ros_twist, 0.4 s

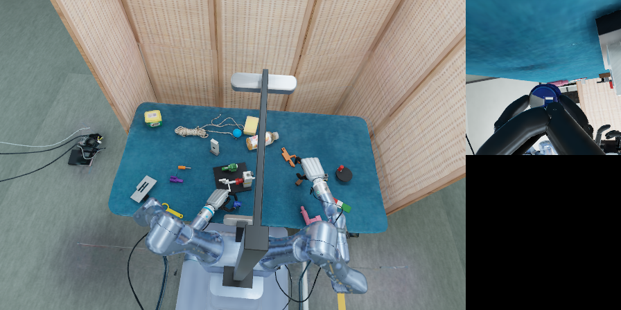R 395 -241 182, 14 69 -71, 89 23 39, 41, tips -33 96 115, -52 127 136, -52 87 95, -55 85 65, -70 83 53. L 245 35 43, -14 -90 -42, 97 -22 14, 35, tips 22 98 118, 45 123 139, 38 76 82, 48 74 63, 62 70 51. Camera -155 32 1297, 47 2 -88, 8 -100 2

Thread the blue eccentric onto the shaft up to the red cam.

right_twist: {linear: {x: -0.008, y: 0.037, z: 0.038}, angular: {x: -0.76, y: -0.49, z: 0.79}}
right_gripper: {position: 0.048}
right_thumb: {thumb_x: 0.000, thumb_y: 0.000, thumb_z: 0.000}
right_index: {index_x: 0.000, index_y: 0.000, index_z: 0.000}
right_middle: {middle_x: 0.000, middle_y: 0.000, middle_z: 0.000}
right_ring: {ring_x: 0.000, ring_y: 0.000, ring_z: 0.000}
right_little: {little_x: 0.000, little_y: 0.000, little_z: 0.000}
left_twist: {linear: {x: 0.072, y: -0.026, z: 0.214}, angular: {x: -0.02, y: 1.05, z: 0.18}}
left_gripper: {position: 0.000}
left_thumb: {thumb_x: 0.000, thumb_y: 0.000, thumb_z: 0.000}
left_index: {index_x: 0.000, index_y: 0.000, index_z: 0.000}
left_middle: {middle_x: 0.000, middle_y: 0.000, middle_z: 0.000}
left_ring: {ring_x: 0.000, ring_y: 0.000, ring_z: 0.000}
left_little: {little_x: 0.000, little_y: 0.000, little_z: 0.000}
